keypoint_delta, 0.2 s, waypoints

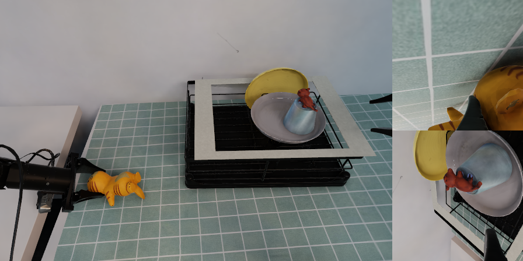R 316 307 300, -42 65 63, 3 70 -71, 43. L -279 544 311, 68 69 25, -16 -19 97, 55. Camera 577, -3 74 67, 100 4 0

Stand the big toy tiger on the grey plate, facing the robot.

R500500500500496503500503497 L516472507505509465485501544
